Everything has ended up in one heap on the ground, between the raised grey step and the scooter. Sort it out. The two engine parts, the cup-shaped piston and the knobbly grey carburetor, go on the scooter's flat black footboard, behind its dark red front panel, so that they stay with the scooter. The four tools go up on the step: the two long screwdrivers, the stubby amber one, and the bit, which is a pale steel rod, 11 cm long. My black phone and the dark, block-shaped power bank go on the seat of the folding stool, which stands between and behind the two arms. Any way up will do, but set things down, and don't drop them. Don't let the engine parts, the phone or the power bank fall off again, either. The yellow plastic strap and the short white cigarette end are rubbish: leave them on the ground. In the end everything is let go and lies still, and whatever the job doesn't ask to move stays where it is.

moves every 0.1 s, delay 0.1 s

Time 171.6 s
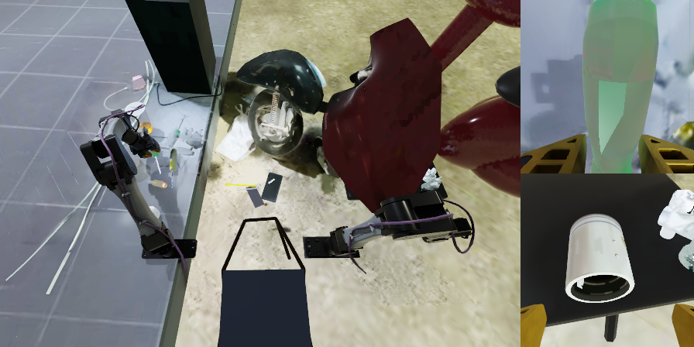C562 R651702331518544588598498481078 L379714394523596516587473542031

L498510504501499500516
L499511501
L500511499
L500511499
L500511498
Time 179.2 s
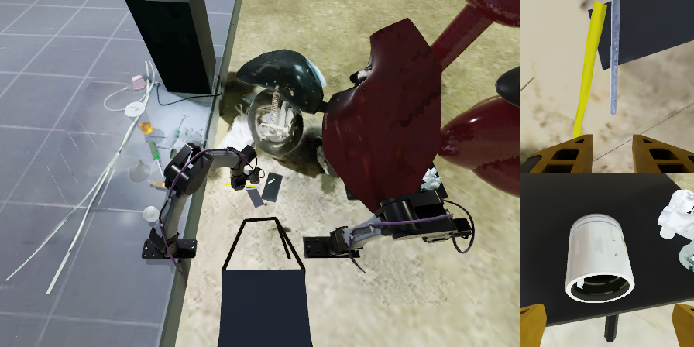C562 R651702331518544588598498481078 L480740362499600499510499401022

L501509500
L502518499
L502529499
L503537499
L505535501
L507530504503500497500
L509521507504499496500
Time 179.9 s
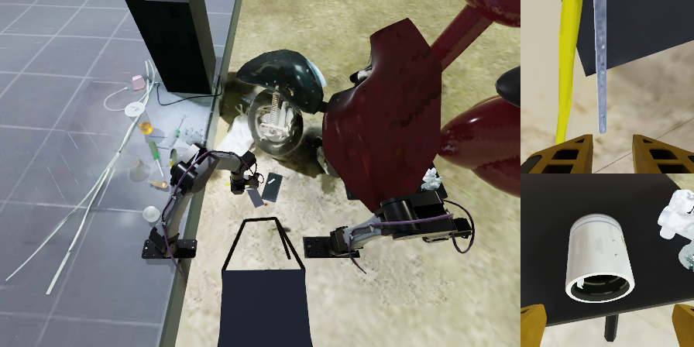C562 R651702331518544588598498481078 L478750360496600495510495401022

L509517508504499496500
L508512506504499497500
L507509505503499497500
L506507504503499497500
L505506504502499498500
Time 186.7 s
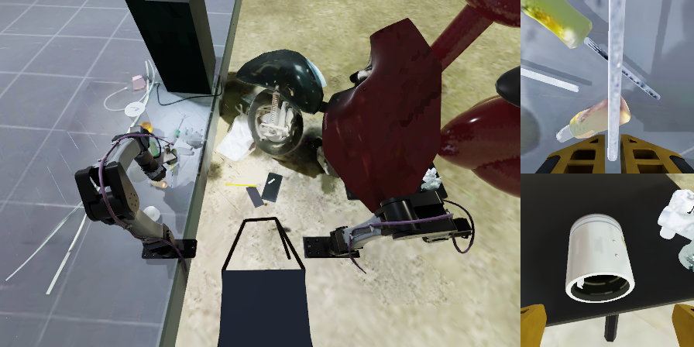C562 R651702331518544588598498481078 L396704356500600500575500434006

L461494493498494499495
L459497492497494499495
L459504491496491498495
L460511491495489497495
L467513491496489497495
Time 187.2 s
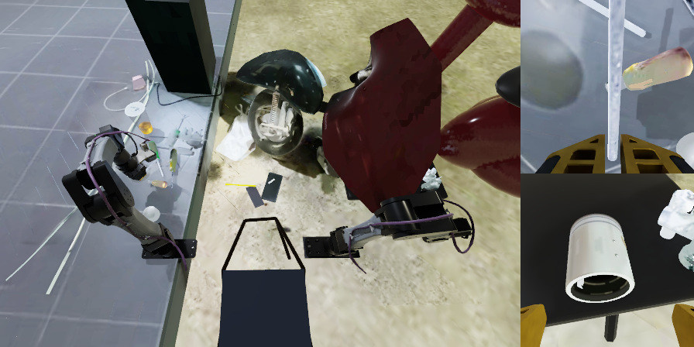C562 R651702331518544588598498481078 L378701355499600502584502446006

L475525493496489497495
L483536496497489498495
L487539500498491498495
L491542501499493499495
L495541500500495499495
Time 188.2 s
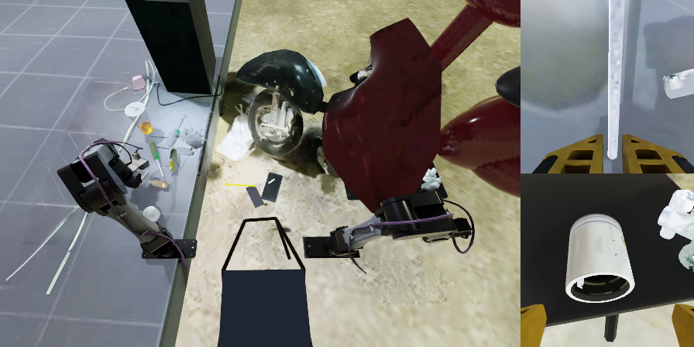C562 R651702331518544588598498481078 L369716354500600500590500457020

L501514497498498499500
L501514497498498498500
L501514497498498498500
L502494496498498498500
L502472497
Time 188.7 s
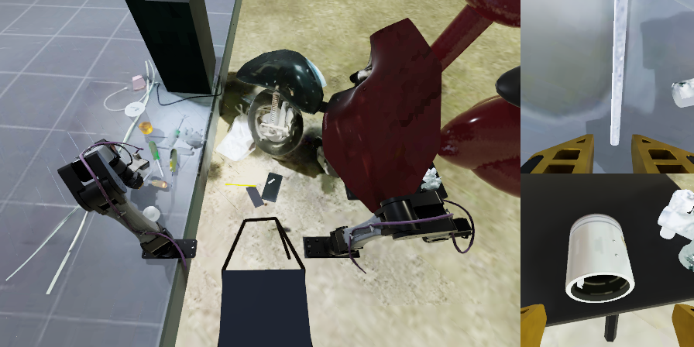C562 R651702331518544588598498481078 L369718354500600499590499457020

L511449499
L520431501500498500500
L535440500
L548458498
L554477495498498498500
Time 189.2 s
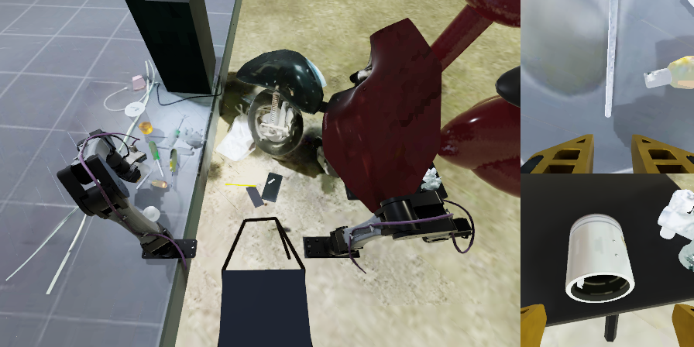C562 R651702331518544588598498481078 L373704356499600501591501459020

L553491492497497498500
L551496492497496498500
L549496494499496499500
L547496497500496500500
L546497499501495500500
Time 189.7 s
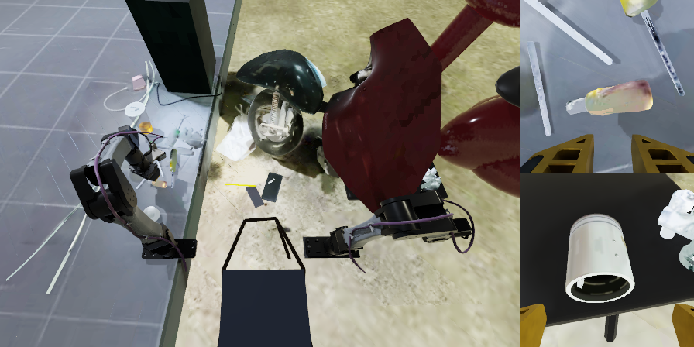C562 R651702331518544588598498481078 L395705356501600497591497459020

L545497502502495501500
L544498503503495501500
L544498505505495501500
L543498506505495501500
L543498507506495501500
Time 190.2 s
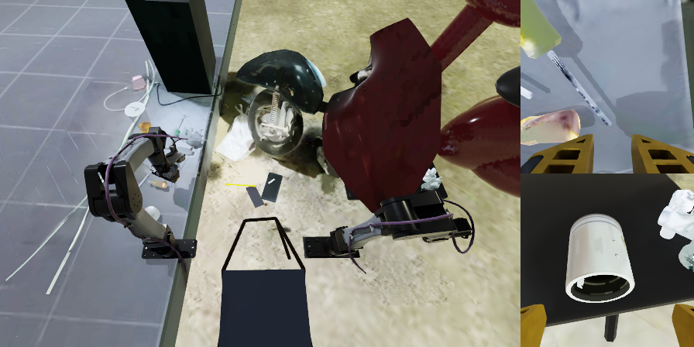C562 R651702331518544588598498481078 L414708356501600494592497460020

L543499508505495500500
L543501507504495500500
L544503507504495500500
L545506507503495500500
L545507507502495500500
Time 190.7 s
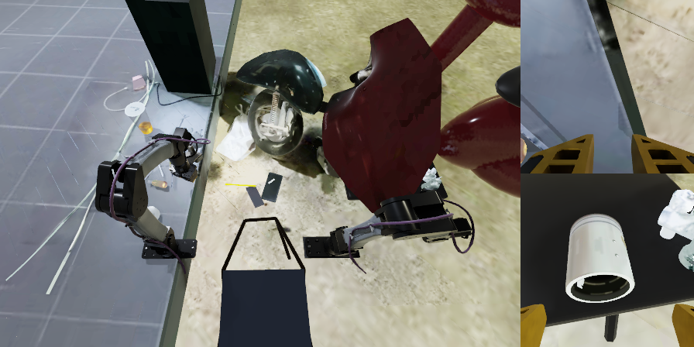C562 R651702331518544588598498481078 L432709357500600497592499461020

L545506509502495499500
L546504512503495499500
L547502515504495499500
L548502514504496498500
L549502513504496498500
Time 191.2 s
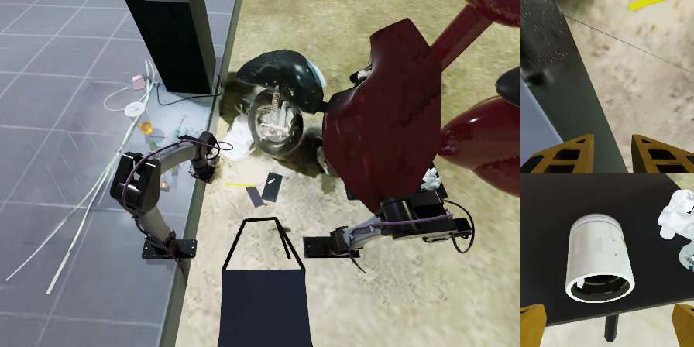C562 R651702331518544588598498481078 L449714358499600496593500464020

L548502512504496498500
L550502512503496498500
L550503511503496499500
L549503510503496499500
L549503508502497499500
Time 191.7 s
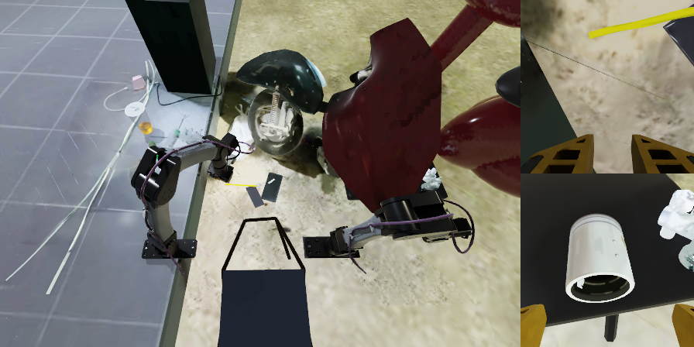C562 R651702331518544588598498481078 L467718360499600498594500466020

L548503508502497499500
L548503507502497499500
L533501503501497500500
L532502501
L535502501
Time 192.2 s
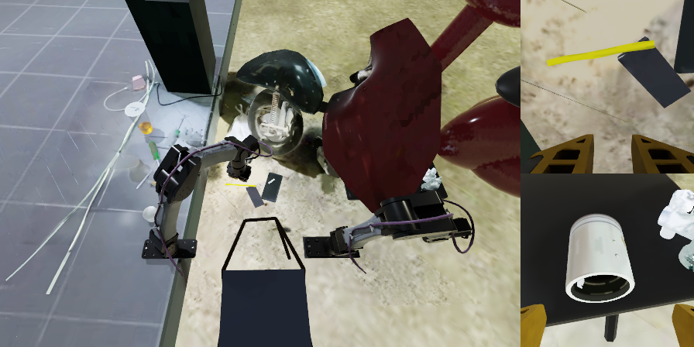C562 R651702331518544588598498481078 L484721363501600501594499467020

L542504502499498501500
L533503498
L532504495498499503500
L532505496497498503500
L539507498498498503500
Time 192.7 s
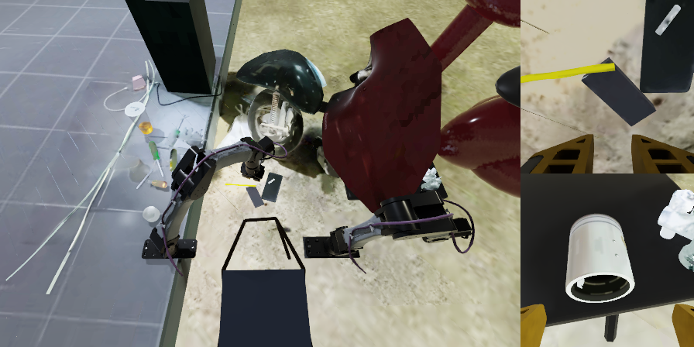C562 R651702331518544588598498481078 L497723366502600502595498469020

L529507495498499503500
L527511492497499504540
L526515493497498504540
L530519497498498503524
L522516493497498504500
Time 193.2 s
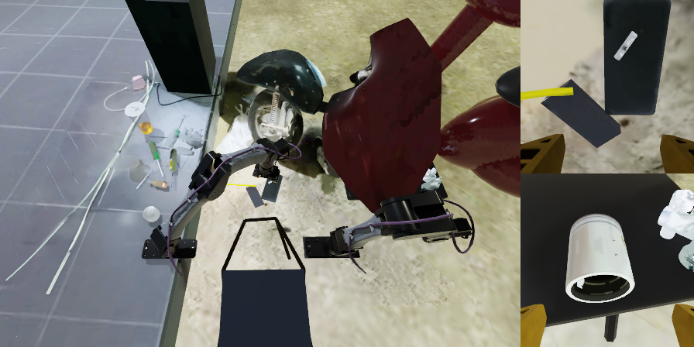C562 R651702331518544588598498481078 L514730368503600502596497471061

L511518491497499504531
L504517491497499504530
L500517493498500503516
L502517495498500503500
L503515496
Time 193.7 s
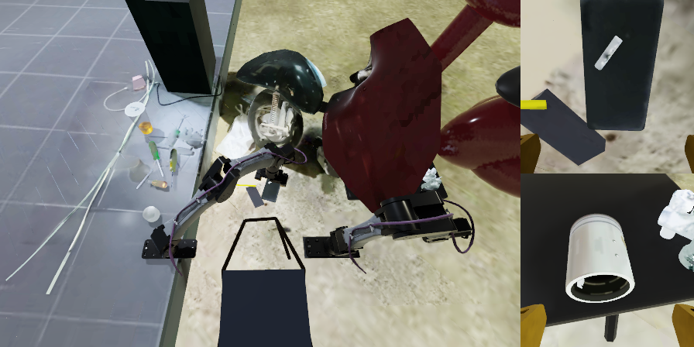C562 R651702331518544588598498481078 L517737367501600500596499472092

L505513497
L505510497
L507508498
L509507499
L510508500
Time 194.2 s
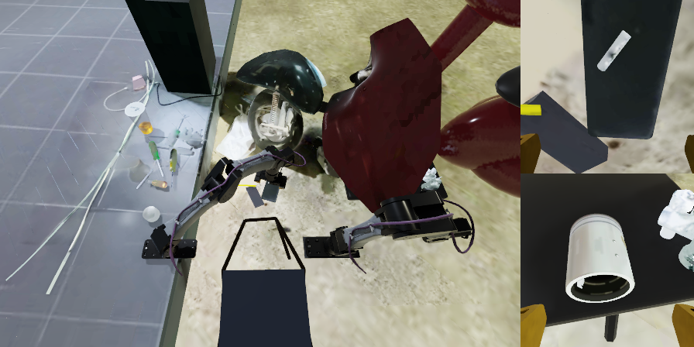C562 R651702331518544588598498481078 L516742366498600498596501473092

L510506500
L509503499
L508501499
L508500499
L508500498
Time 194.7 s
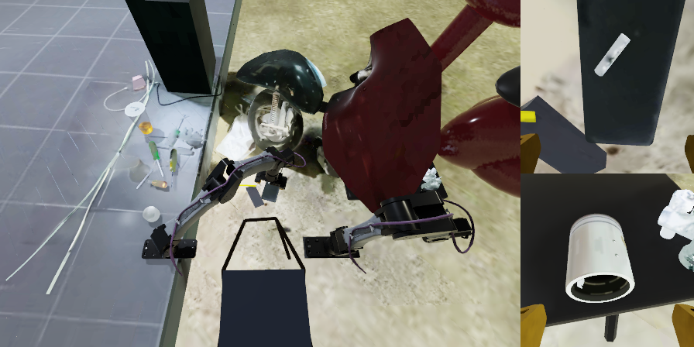C562 R651702331518544588598498481078 L516744366498600498596501473092

L507500498
L507500499
L505500500
hold
hold
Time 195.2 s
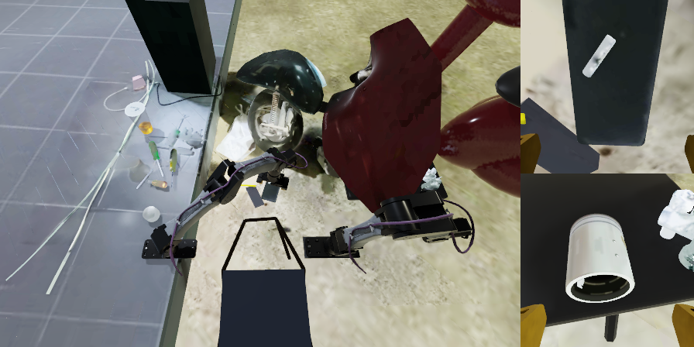C562 R651702331518544588598498481078 L519744366500600499596500472092

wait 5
L499513501
L501526501
L501536502
L501540502
L502530503
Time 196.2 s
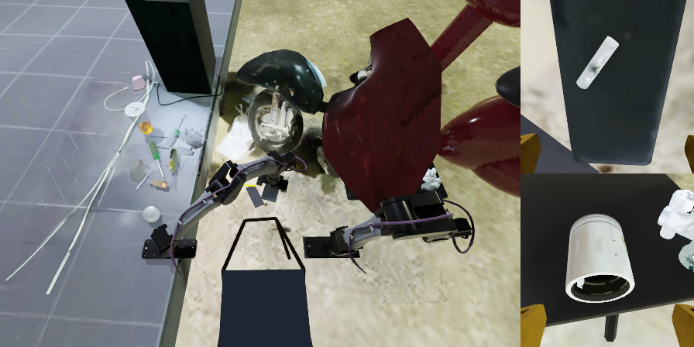C562 R651702331518544588598498481078 L518754365497600498596502472092

L505519504502500497500
L506506505503500497500
L505503504502500498500
L501503501
L500503501
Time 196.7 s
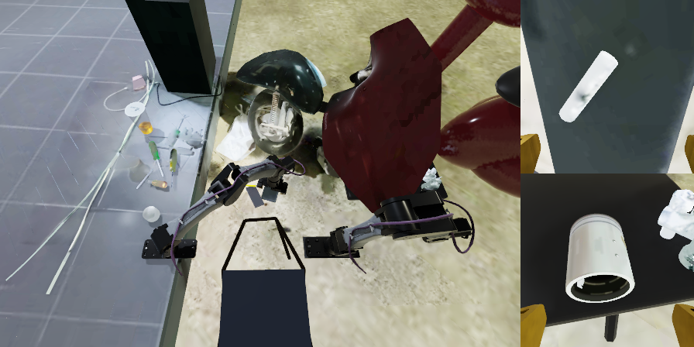C562 R651702331518544588598498481078 L519758366500600499596500472092

L499502500501500500460
L499502500501500500460
L498502499500500500460
L497502499500500500460
L497502499500500501460
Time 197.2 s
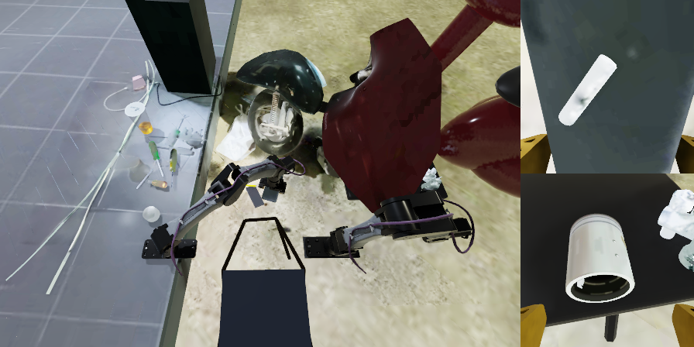C562 R651702331518544588598498481078 L519758366500600500596500472077

L499500497498500498490
L501497495496500495490
L505492492491500489490
L510486489487501482490
L514482489483501477490
L516479487480502473490
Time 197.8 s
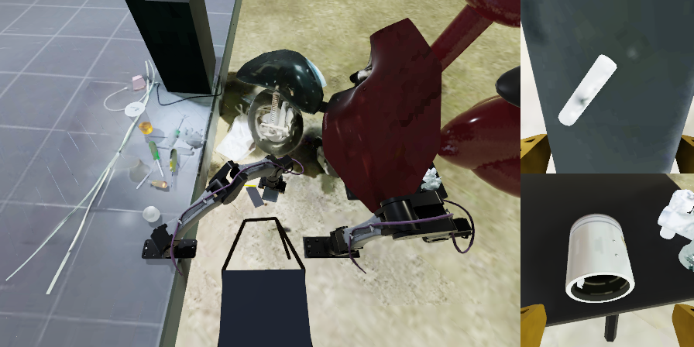C562 R651702331518544588598498481078 L519757366509599495596490474077

L517478486479503471490
L517476485479504470490
L517475484479505469490
L517474483480505469490
L518474482482505473490
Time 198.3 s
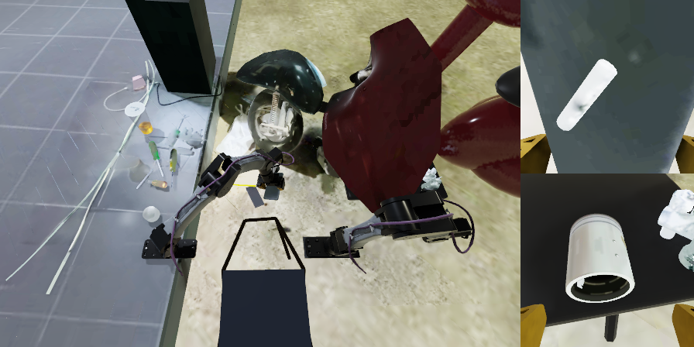C562 R651702331518544588598498481078 L521754366536590477589459481077

L519474480484505476490
L519467481491504486490
L518462482497504494490
L515449485503503503490
L514433488508503510490
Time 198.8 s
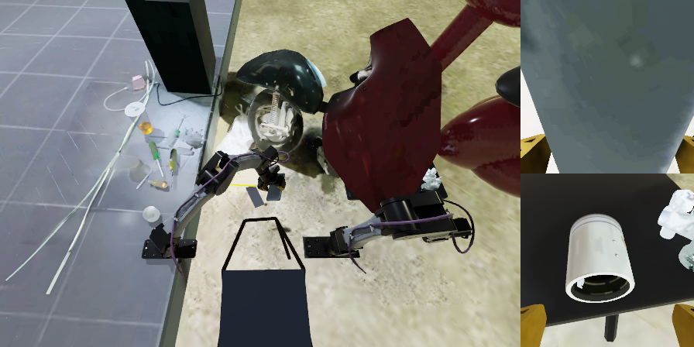C562 R651702331518544588598498481078 L524752362545583468584448484077

L512434495509502508490
L511438506509501502490
L506449510506500498490
L502460510504499498490
L502464510504499498490
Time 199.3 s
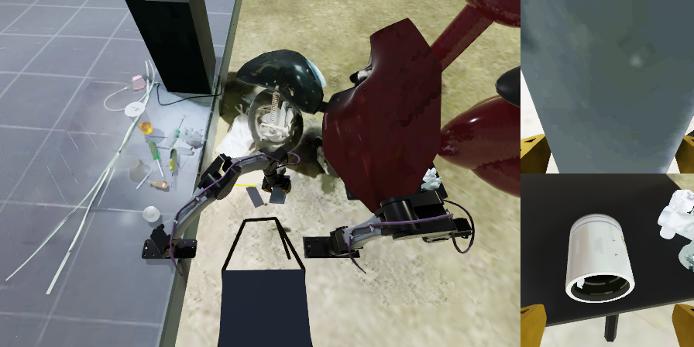C562 R651702331518544588598498481078 L527745357536588470588457479077

L503464510504499497490
L505465511504499496490
L507468510504500495490
L507478507503500496490
L503491502
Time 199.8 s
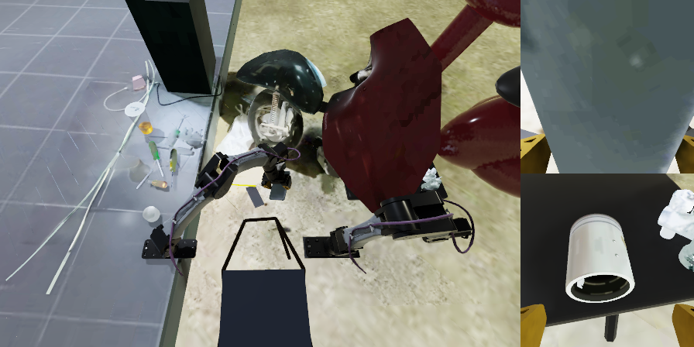C562 R651702331518544588598498481078 L527736360538589473587456479077

L500503497
L498508496
L499507496
L499507497
L499507497
L499507497
L499507497
L499507497
L499506497
L499506497
L499506497
L499506498
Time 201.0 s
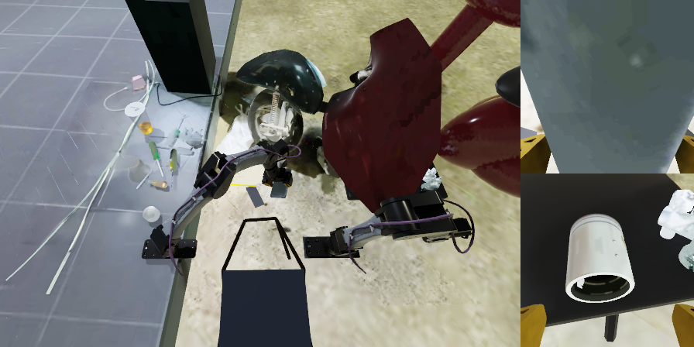C562 R651702331518544588598498481078 L528734361539588474587456479077

L500505499
L500504499
L500504499
L498492491501505501490
L495480483503511503490
L490468469505517504490
L487454456508521505490
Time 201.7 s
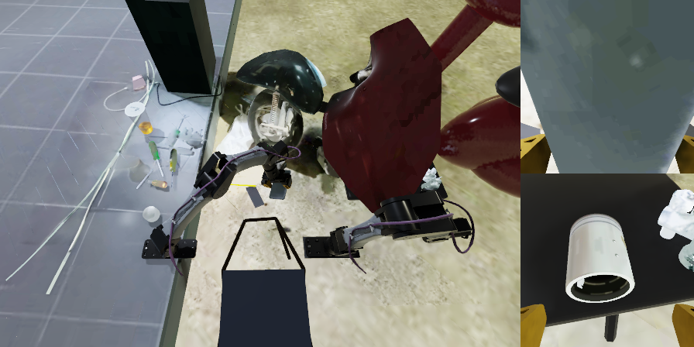C562 R651702331518544588598498481078 L526735358536589472587457476077

L486446452509520503490
L489442458510517501490
L490447467510514499490
L487457470509512500490
L484465468508512502490
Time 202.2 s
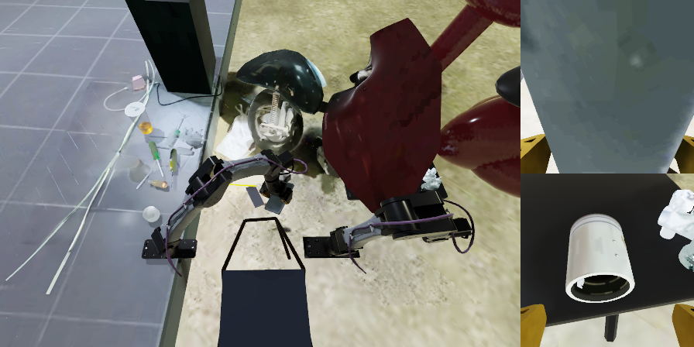C562 R651702331518544588598498481078 L523722336525592469580463454077

L485467468508511502490
L486465467509512502490
L487463463509513501490
L486462464509514501490
L484463465509513502490
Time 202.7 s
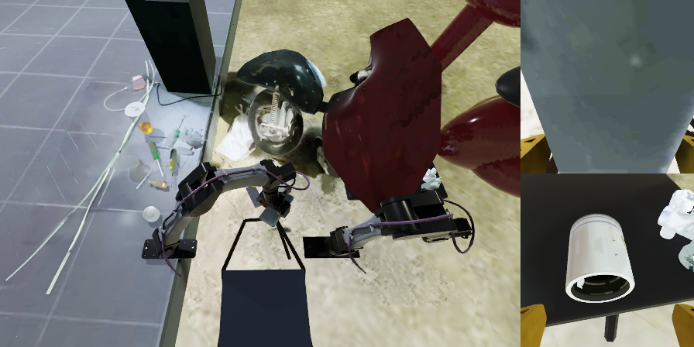C562 R651702331518544588598498481078 L519716321517594470574468441077

L482465466509513502490
L480467467508513503490
L480468466508513503490
L480468466508513503490
L479468466508513503490
